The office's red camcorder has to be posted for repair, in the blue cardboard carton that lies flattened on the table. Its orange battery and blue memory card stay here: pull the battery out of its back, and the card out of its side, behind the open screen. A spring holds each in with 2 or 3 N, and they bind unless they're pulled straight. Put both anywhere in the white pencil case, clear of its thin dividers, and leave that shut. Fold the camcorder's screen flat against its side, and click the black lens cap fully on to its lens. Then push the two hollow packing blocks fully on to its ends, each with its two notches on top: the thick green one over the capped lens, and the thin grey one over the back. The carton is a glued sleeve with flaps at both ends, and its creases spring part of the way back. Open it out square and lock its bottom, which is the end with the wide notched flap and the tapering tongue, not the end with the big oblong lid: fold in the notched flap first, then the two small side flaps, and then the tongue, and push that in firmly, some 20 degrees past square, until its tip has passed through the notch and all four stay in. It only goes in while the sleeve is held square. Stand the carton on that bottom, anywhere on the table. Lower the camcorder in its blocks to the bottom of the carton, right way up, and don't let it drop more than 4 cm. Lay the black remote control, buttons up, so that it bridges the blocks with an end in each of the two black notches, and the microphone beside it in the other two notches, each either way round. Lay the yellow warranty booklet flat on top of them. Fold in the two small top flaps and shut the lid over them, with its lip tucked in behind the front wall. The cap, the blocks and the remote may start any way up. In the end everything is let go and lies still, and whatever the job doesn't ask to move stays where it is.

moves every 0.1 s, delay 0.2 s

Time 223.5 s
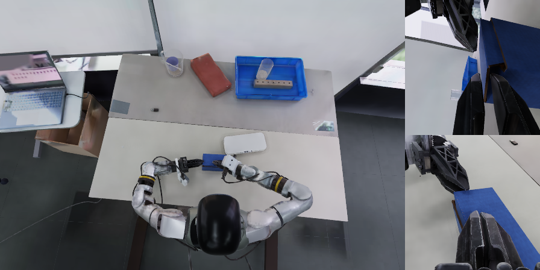C571 R511745299419546536541500591000e585704260 L502748299598507516497597476008e442730257

L474498494
L465497493
R500504499 L460494492e485480499
R500508498 L460491492e485477500
R500511498 L475495494
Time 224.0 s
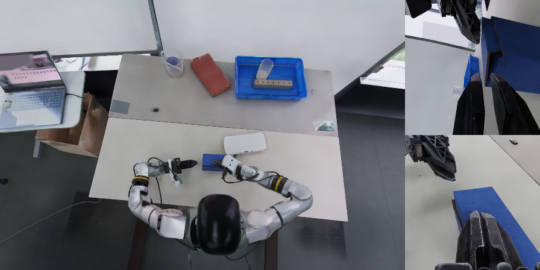C571 R512745299419546536541501591000e585704260 L491745298598505517499597477008e440727257

R500514498 L490499496
R500509498 L498501499
R500505499 L498501500
R508491497499497498500
R515480495499495498500
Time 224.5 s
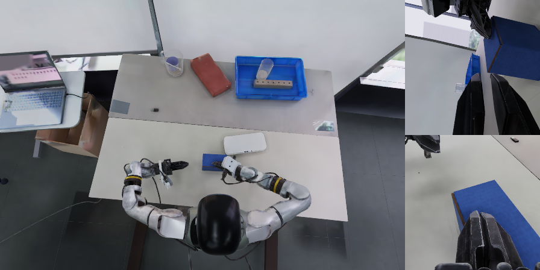C571 R511748299419545537541500591000e585705259 L485744296599506516498597476008e437722257

R515474494499493500500 Le497491503
R511475495500489502500 Le496490503
R511481497500487502500
R512484500501488502500 L502500499
R508489501501492501500
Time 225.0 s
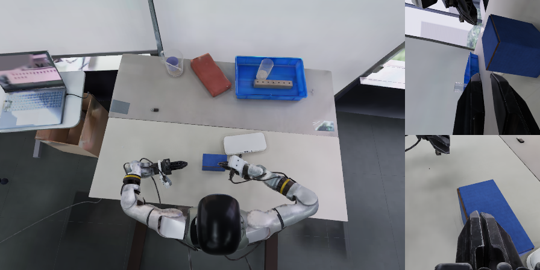C571 R518741296416548526530501595000e587699255 L485744296599507515497597476008e436720257

R507490502501494501500
R506490502501494501500
R507490503501494501500 Le498492503
R507490503501494501500 Le498491504
R507490503501495501500
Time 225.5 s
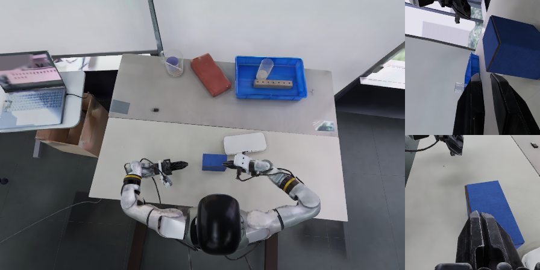C571 R522739295413547516519502598000e587697254 L485744296599506516498597476008e436720257

R507490503501495501500
R505491504502496501500
R503493504502498501500
R501494504
R499494503
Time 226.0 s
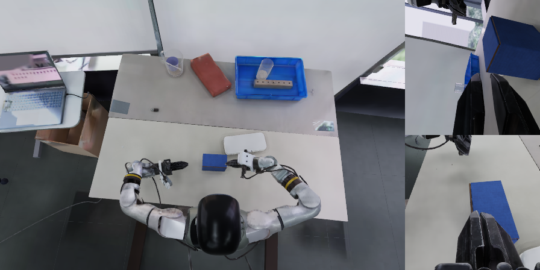C571 R525737295413548509512502599000e587696254 L485744296599506516498597476008e435718258

R499495503
R500495503
R500495503
R500496503
R499497502
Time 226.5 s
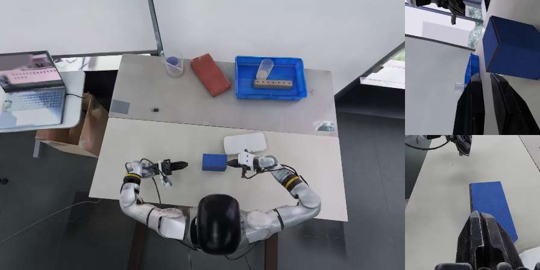C571 R525736296412547509511501599000e587696254 L485744296599506516498597476008e435718258

hold
hold
hold
hold
R507497500500500500540 L496500499500500500532
R513494499500500500540 L493500499500500500532
